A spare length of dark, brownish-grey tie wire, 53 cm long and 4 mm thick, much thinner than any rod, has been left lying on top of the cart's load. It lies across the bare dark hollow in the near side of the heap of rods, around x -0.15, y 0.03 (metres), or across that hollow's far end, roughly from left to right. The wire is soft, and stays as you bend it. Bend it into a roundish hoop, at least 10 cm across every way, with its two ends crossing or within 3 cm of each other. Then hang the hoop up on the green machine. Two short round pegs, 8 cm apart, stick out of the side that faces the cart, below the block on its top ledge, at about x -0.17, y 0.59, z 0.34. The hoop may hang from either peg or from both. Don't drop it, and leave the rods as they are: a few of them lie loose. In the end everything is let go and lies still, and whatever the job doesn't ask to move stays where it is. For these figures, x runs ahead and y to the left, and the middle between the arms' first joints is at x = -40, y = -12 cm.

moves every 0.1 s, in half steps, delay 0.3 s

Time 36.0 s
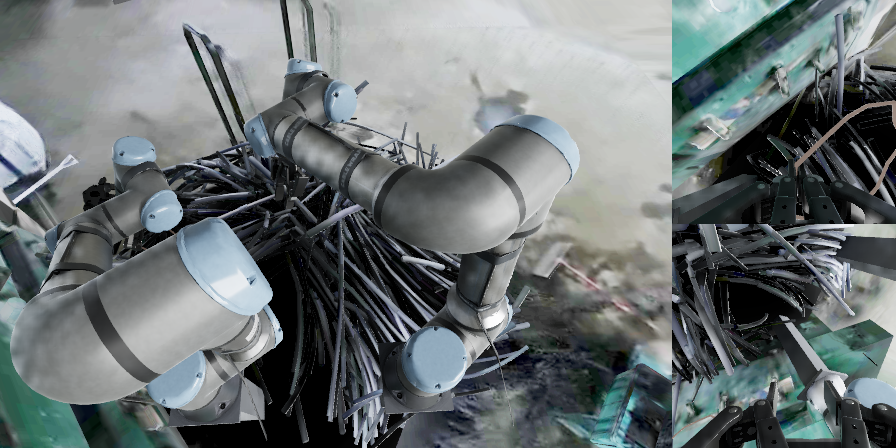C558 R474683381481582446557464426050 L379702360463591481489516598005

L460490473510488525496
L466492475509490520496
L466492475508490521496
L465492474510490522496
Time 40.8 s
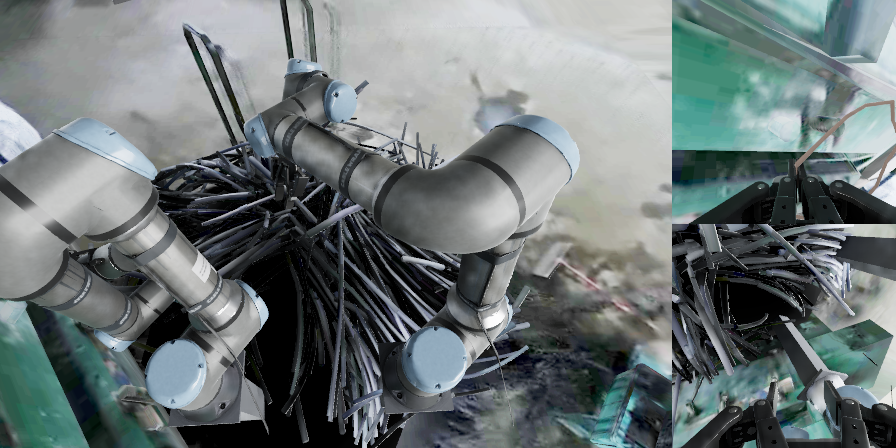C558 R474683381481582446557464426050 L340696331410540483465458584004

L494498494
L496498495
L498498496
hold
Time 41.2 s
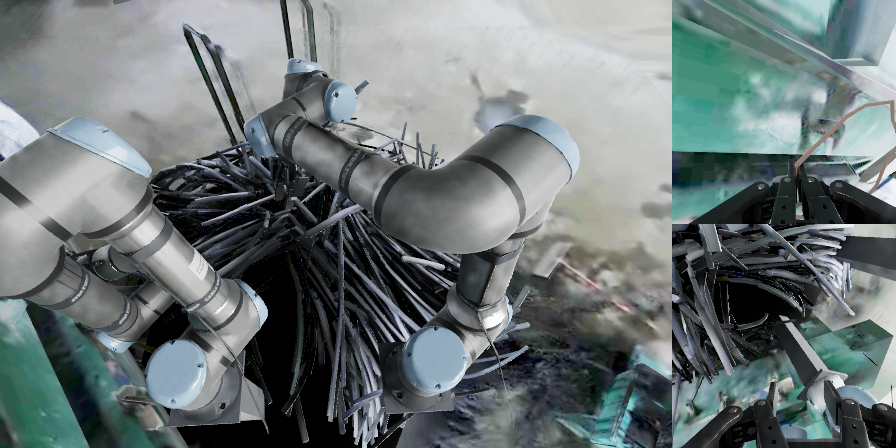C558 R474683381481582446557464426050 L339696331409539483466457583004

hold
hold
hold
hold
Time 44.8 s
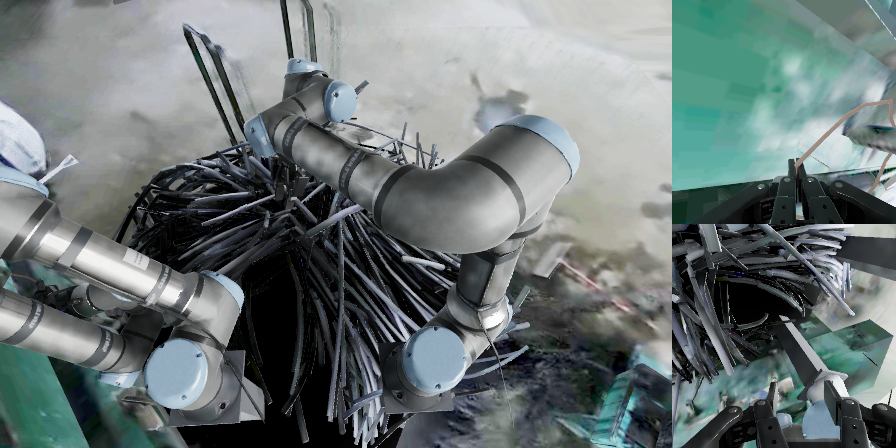C558 R474683381481582446557464426050 L323711316408537485469459586004

L497508501498500503496
L497508501
L496508502
L498508503
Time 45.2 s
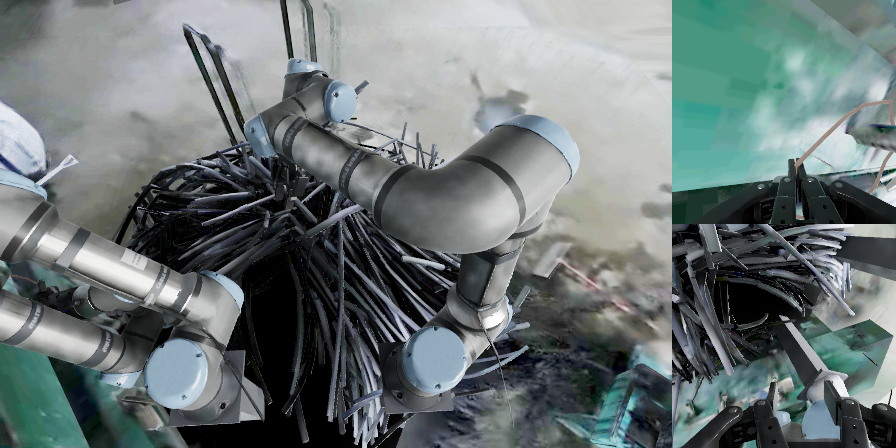C558 R474683381481582446557464426050 L323712316408536484469459586004

L498508503
L499508502499502502496
L499508502
L497508501497502501496
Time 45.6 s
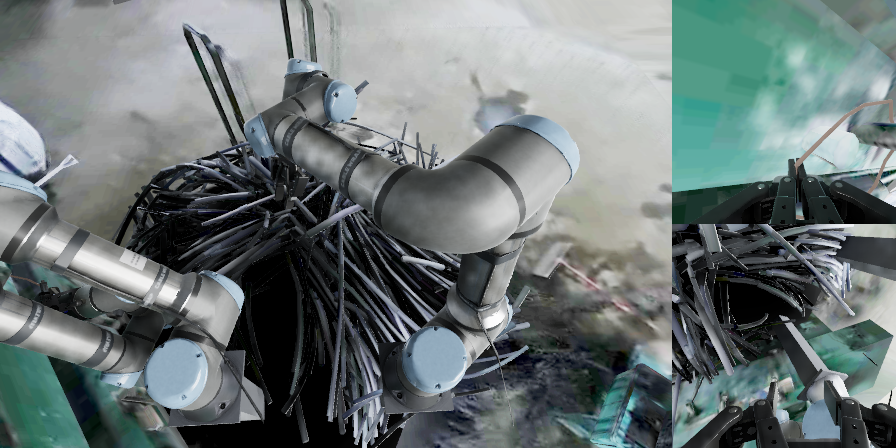C558 R474683381481582446557464426050 L322713316408534484470460586004

L497508501
L497506501
L497504501
hold
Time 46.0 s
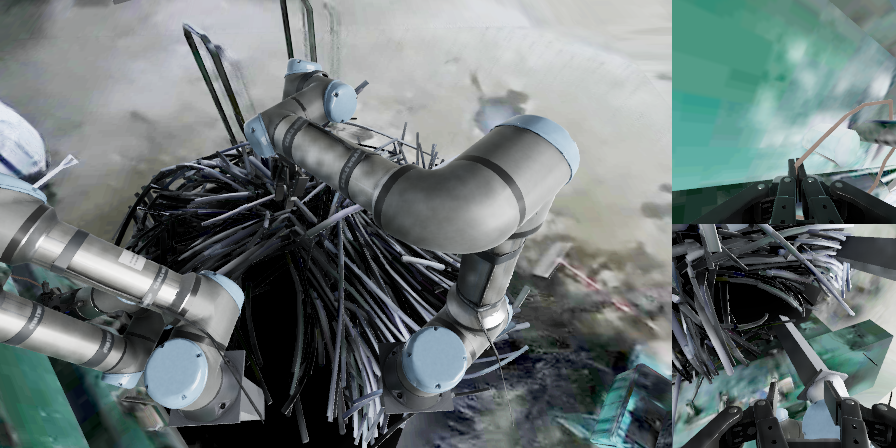C558 R474683381481582446557464426050 L322714316407534484470460587004

hold
hold
hold
hold
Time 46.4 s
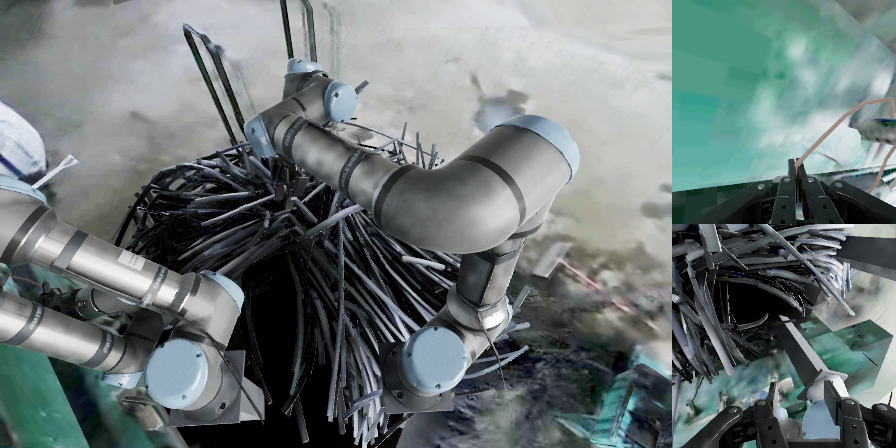C558 R474683381481582446557464426050 L322714316407534484471461587004

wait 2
L502500501501500503518
L502500501501500503518
L502500501501500503518
L500498500500500500518
L500498500500500500507
hold
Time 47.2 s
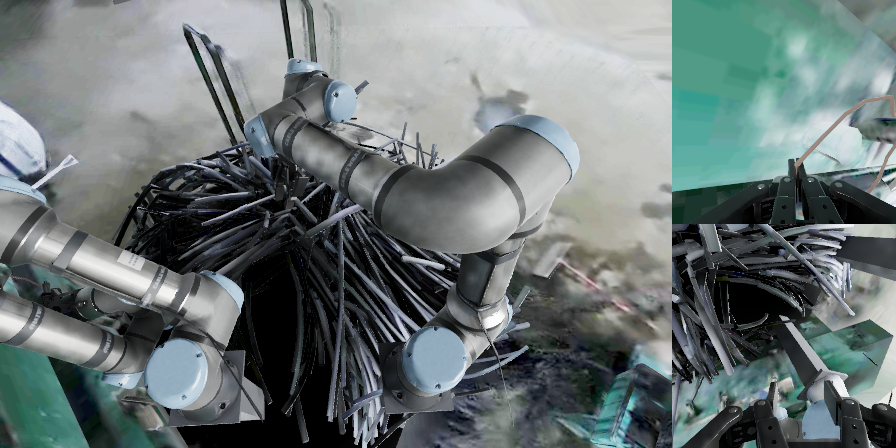C558 R474683381481582446557464426050 L322715316407533484471461587010

hold
hold
hold
hold
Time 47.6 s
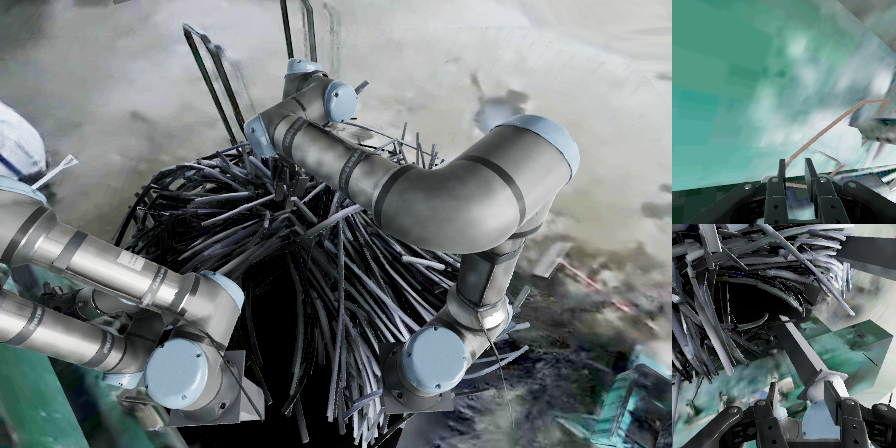C558 R474683381481582446557464426050 L322715316407533484471460587022

hold
hold
L511496502
L523492505
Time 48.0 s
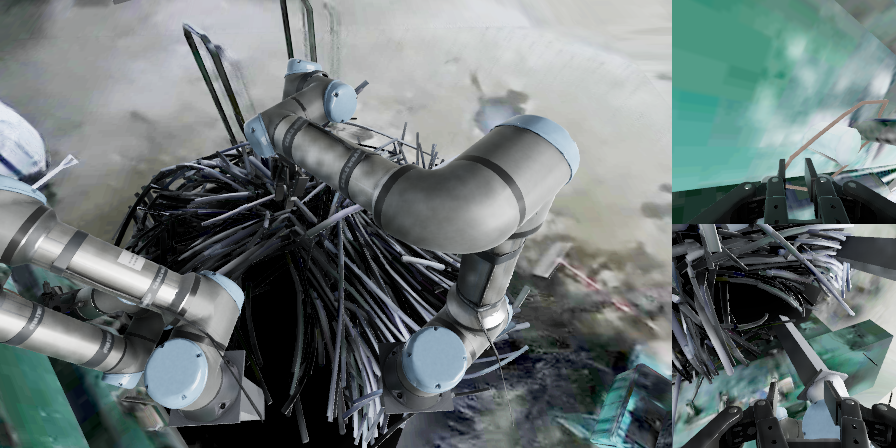C558 R474683381481582446557464426050 L322714316407533484471461587022

L534488506
L529488506
L531486510500500500507
L532484513500500500507
L534480516500500500507
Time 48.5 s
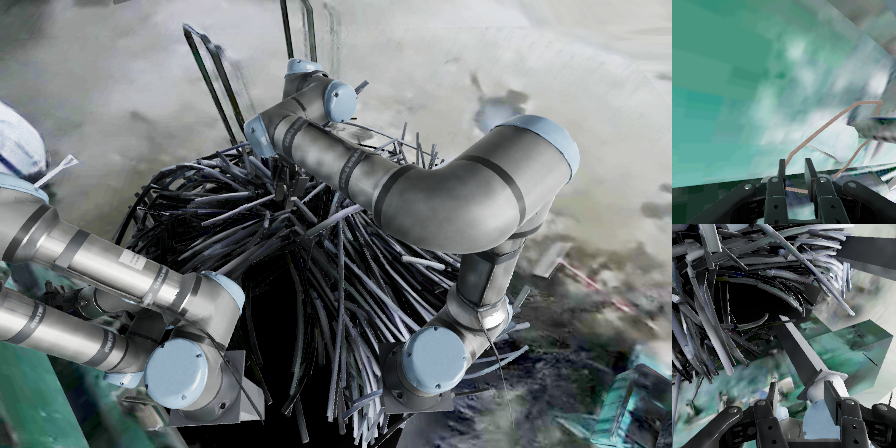C558 R474683381481582446557464426050 L324714317407534484471461587022

L534480516501500498507
L544466536502500497512
L553452556506500494511
L560438574507500493521
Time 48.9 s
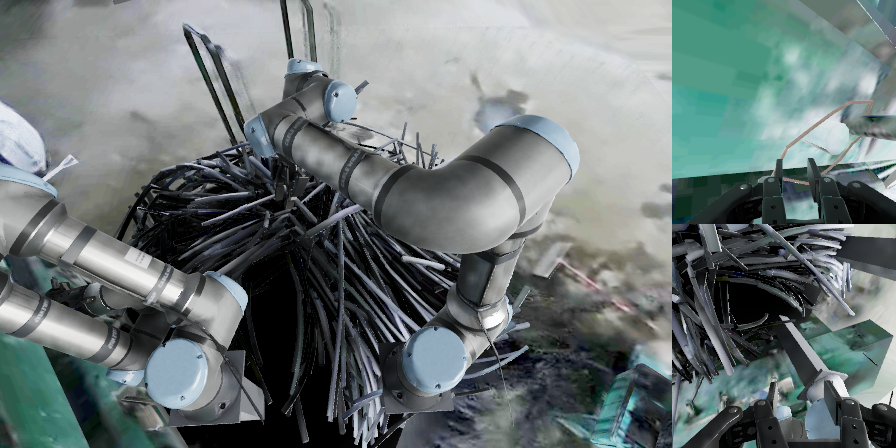C558 R474683381481582446557464426050 L328712318407534484471461587029

L566428587507500493521
L551442569504500493512
L538458549503500495510
L521474527
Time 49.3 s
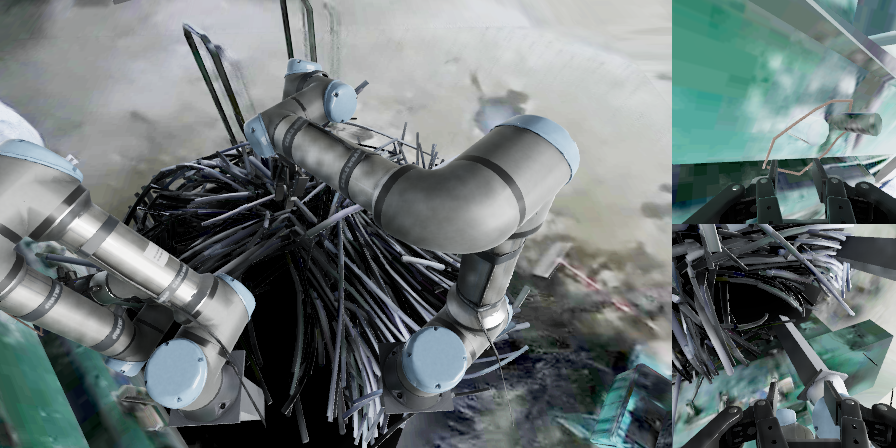C558 R474683381481582446557464426050 L333707324408536485470460586039

L511486513
L505494508
L502496504
hold
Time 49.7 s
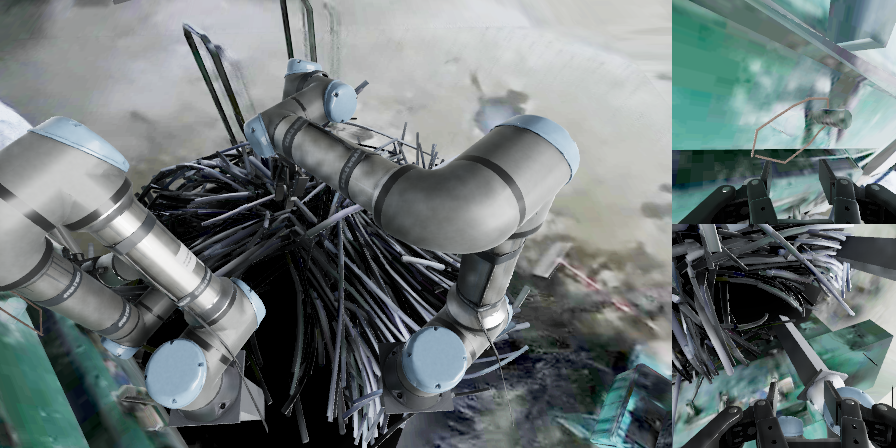C558 R474683381481582446557464426050 L339701331409539485469459586050

hold
hold
hold
hold
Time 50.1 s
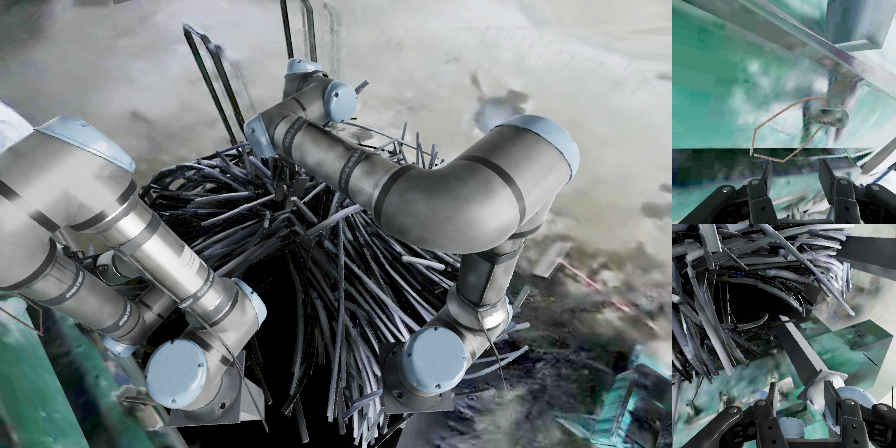C558 R474683381481582446557464426050 L339701331409539485469459586050

hold
hold
hold
hold
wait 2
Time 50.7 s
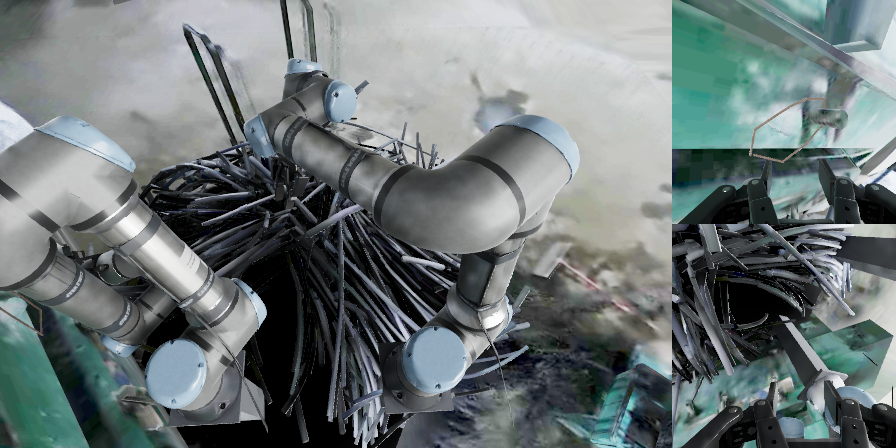C558 R474683381481582446557464426050 L339700331409539486469459586050

hold
hold
hold
hold
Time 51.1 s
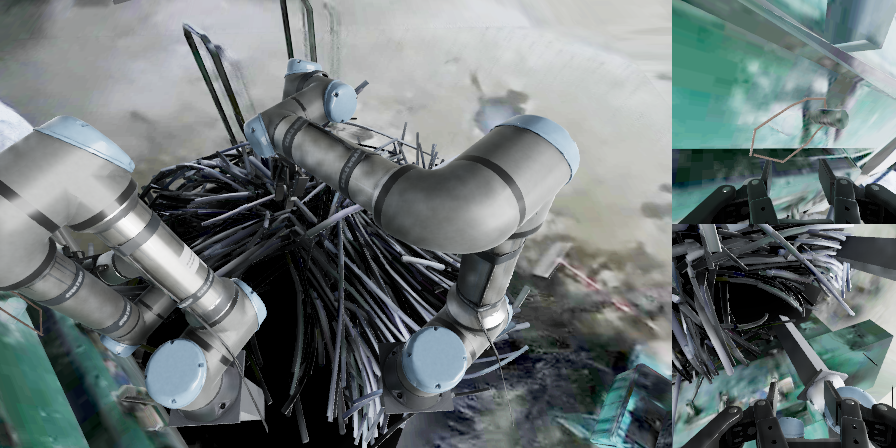C558 R474683381481582446557464426050 L339701331409539485469459586050

done
